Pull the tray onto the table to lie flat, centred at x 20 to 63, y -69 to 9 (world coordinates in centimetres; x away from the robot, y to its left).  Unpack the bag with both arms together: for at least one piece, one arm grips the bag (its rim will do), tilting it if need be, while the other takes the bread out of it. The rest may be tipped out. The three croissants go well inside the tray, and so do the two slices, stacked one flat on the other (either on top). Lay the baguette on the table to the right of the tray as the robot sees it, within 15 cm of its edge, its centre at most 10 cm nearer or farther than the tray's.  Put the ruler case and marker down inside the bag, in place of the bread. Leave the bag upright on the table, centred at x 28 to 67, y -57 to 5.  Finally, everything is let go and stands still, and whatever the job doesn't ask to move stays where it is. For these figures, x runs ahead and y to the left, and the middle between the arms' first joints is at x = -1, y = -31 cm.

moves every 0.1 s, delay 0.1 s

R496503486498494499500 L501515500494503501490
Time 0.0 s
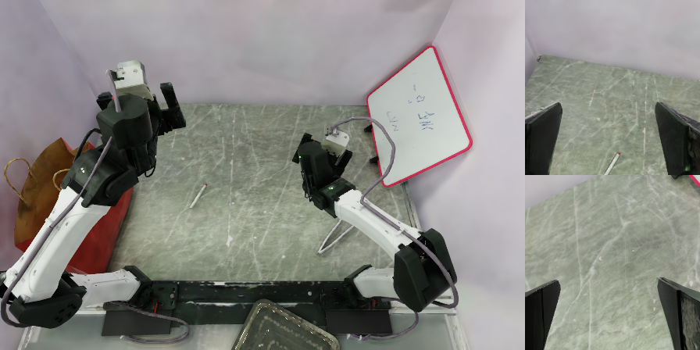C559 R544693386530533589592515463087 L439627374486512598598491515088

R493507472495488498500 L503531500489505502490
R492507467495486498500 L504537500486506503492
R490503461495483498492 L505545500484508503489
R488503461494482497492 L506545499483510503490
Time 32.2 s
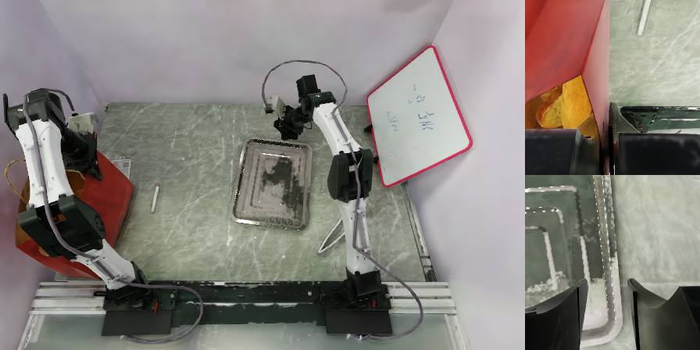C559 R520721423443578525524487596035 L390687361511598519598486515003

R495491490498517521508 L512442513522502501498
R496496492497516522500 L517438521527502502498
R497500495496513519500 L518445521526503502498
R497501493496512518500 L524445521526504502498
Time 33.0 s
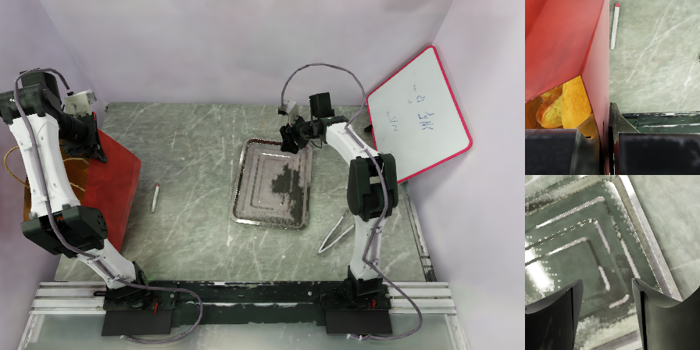C559 R520717413433564538552504585045 L399670367513592538598481511003

R498500489496511516506 L526441527530503504498
R499500488496511517500 L529441530530504504498
R499499489496512517500 L530439532531503504498
R500501489496510516500 L527442532530503505498
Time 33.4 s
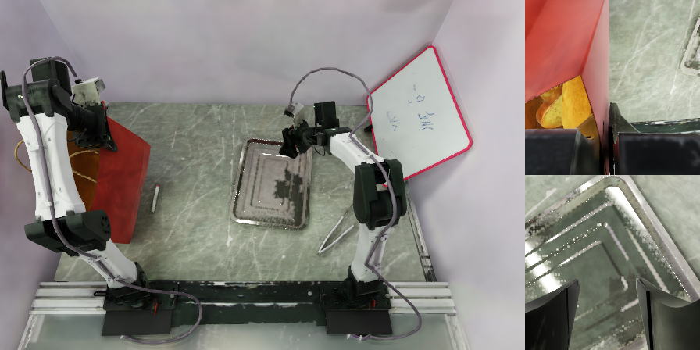C559 R520717408430557544562516577050 L408663371515587547598480507003

R500500488496511516507 L529445535530503504498
R500499488496511517507 L529447538529502504498
R500501487496510515505 L525450537529501504498
R501500486496512517500 L528447539531502504498
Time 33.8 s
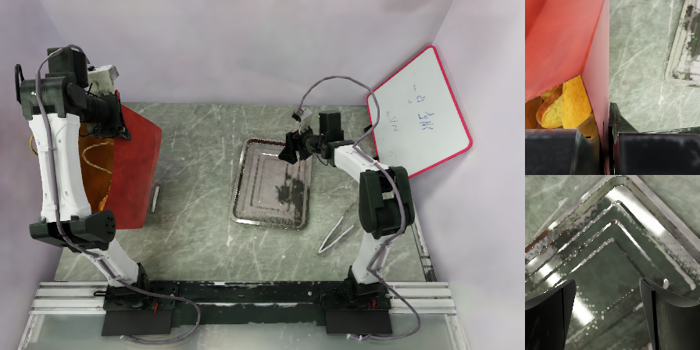C559 R520717403430551549568528568057 L418658377515583553598481502003

R501498485496514518500 L530444538533501503498
R503500481494516520507 L535442539535501503498
R503498481494517520507 L539439542537502502498
R504498492497514515505 L527442536534501501498
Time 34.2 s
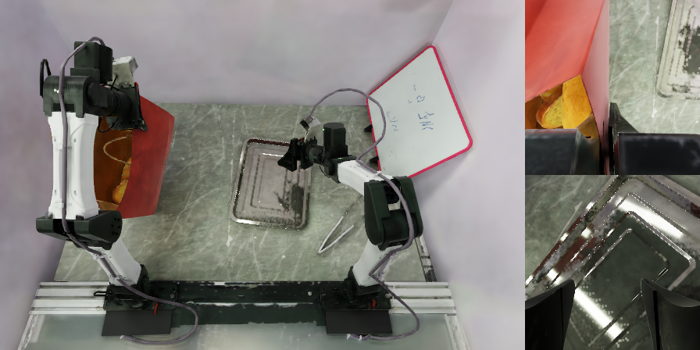C559 R520716395429544555570543556063 L429655382515578560599484497003

R504499500500510510500 L513446529530500499498
R504500499499510510500 L515448529529499499498
R505504491497513512500 L525448531530500500498
R506507487496512511500 L529448531530501500498
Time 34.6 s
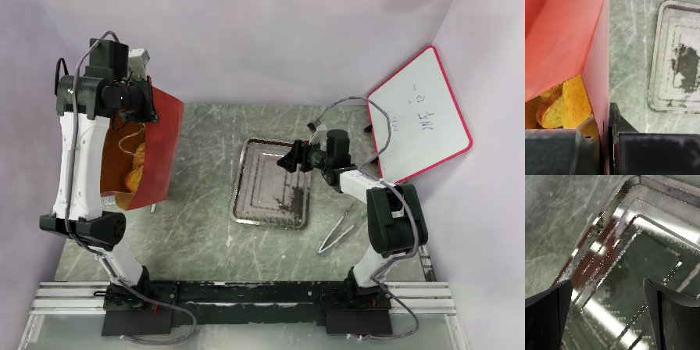C559 R521715392431538562570554546064 L436653386514573567599485496003

R506504487496513512507 L537448534531503499498
R504500489497514513507 L539447536532502498498
R504501489497513512505 L533448534531500498498
R504502487496514513500 L538447534532501497498
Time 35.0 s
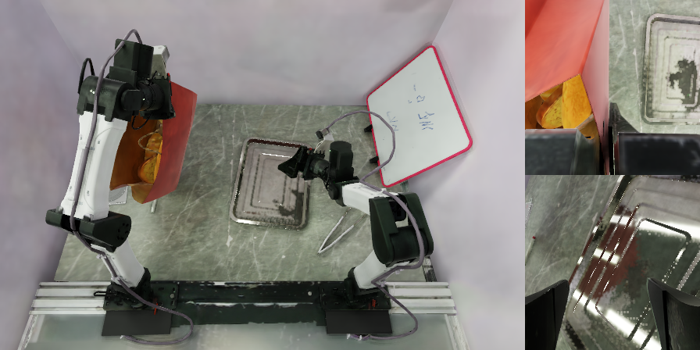C559 R522714388434534567569563536070 L446653390515569571599488491003

R504501487496515513500 L540445534532500496498
R503503487496513512500 L535444532532500496498
R503503486496514513507 L539444532532500495498
R504502487496515514507 L541445531532500494498
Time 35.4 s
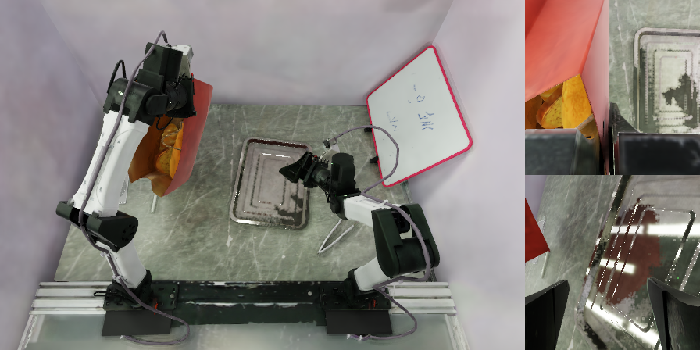C559 R523713383439530573565572525072 L457654395516564575599491487003

R504504487496514512505 L536443528531499494498
R504502486496514513500 L540445527532500493498
R506500486496516514500 L542445526533500492498
R506503488496514512500 L535444524532499492498
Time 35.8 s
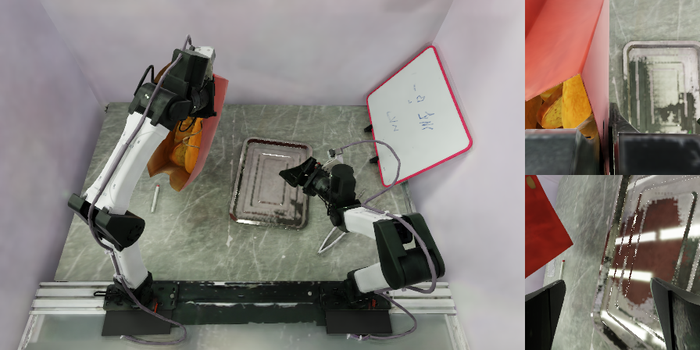C559 R523713378444527578558580513077 L468657399516558579599494484003

R507504485495515513507 L539441522534500491498
R506504492497512509507 L527434520532499489498
R507505487495514511505 L531437520533499489498
R506505493497511508500 L521432516531499490498
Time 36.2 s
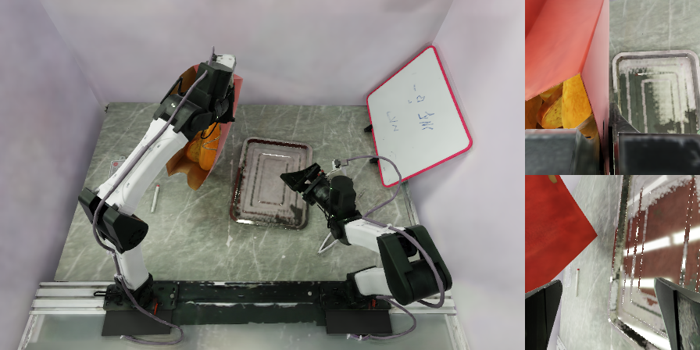C559 R523712374450526583550586504083 L478661401518553583598496481003

R506506495498509506500 L515430515529499490498
R506508500499506503500 L508428512527499490498
R506509500499504501500 L503427512525498490498
R504510499499503500500 L503430511524498490498
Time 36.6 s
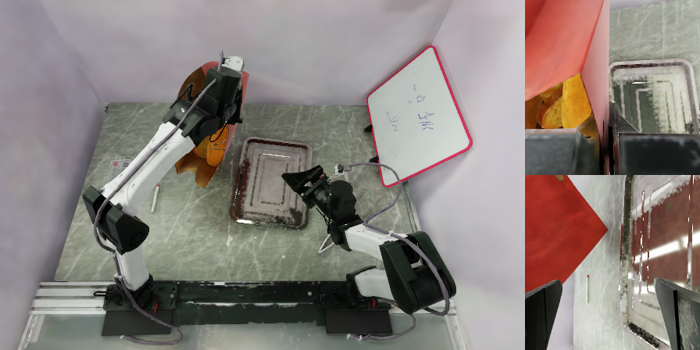C559 R524711373453524585545589500083 L481661402518548586598497481003

R504511498 L517436511527500490498
R504510498 L532442512530501490498
R502507499 L533447510528502490498
R500504500 L539459509526503490498
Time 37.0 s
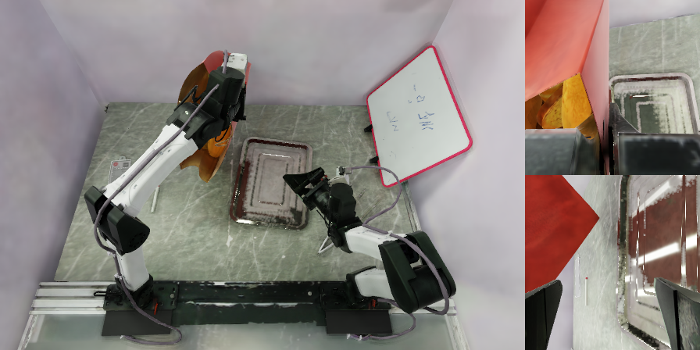C559 R525713372455525586546589498083 L487658403519539590598500480003

L538463511525502489498
L531464513523500489498
L536469512523500489498
L541474513523501490498
